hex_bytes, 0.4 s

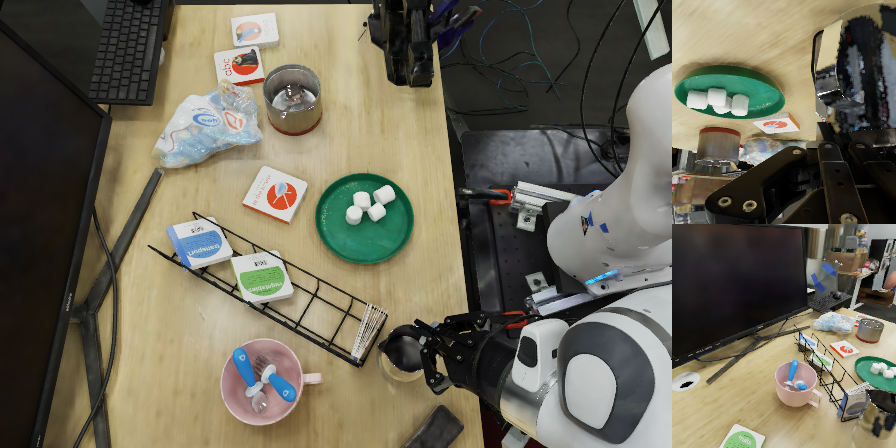R 125 707 113, -57 66 49, -66 0 -76, 6. Camera 851, 0 93 37, 100 0 0

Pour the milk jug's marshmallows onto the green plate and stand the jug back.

8C08098997DC7937E8FFF
